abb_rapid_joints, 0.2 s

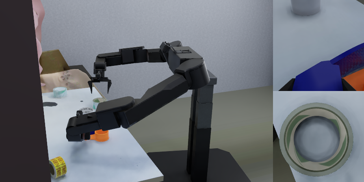R joints -64 60 66 -71 -64 74 52, 549 -347 87, 5 42 -91, 99 -12 1, 99. L joints 70 -23 -86 37 10 -73 53, 638 103 48, -15 -93 -34, -99 16 0, 43. Torso joints 200. Base. Camera 542 1593 796, -11 -93 -34, -99 12 0
T_ROB_R: MoveAbsJ [-63.9,59.6,66.1,-70.6,-64.3,74.3,51.5], vmax, fine, tool0;
T_ROB_R: g_MoveTo 98.7;
T_ROB_L: MoveAbsJ [69.9,-22.8,-85.6,36.7,9.6,-72.5,53.0], vmax, fine, tool0;
T_ROB_L: g_MoveTo 42.9;
Set_torso [200.0];
Set_base [0.0,0.0,0.0];

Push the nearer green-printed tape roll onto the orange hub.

T_ROB_R: MoveAbsJ [-61.7,59.6,64.7,-70.6,-61.3,73.8,49.6], vmax, fine, tool0;
T_ROB_R: g_MoveTo 100.0;
T_ROB_L: g_MoveTo 25.7;
